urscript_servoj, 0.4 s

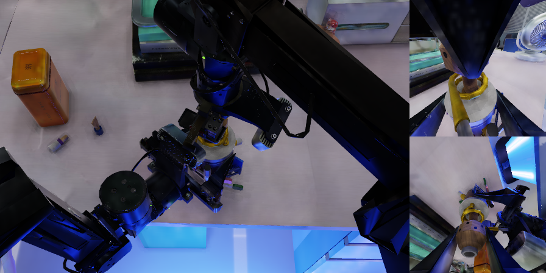R joints 45 127 135 -93 0 160, 314 -4 163, 5 5 -100, -89 46 -2, 45. L joints -43 112 27 82 -3 3, 311 -4 94, 73 -68 -8, -68 -74 0, 73. Camera 6 3 682, 48 1 -88, 0 -100 -1
servoj([0.7796, 2.2108, 2.3596, -1.6262, -0.0003, 2.7971]) # right
rq_move(123) # right
servoj([-0.7568, 1.9504, 0.4728, 1.4240, -0.0560, 0.0464]) # left
rq_move(41) # left

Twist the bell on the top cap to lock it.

servoj([0.7793, 2.2094, 2.3586, -1.6265, 0.0003, 2.7857]) # right
rq_move(149) # right
servoj([-0.7589, 1.9523, 0.4695, 1.4310, -0.0593, 0.0517]) # left
rq_move(160) # left
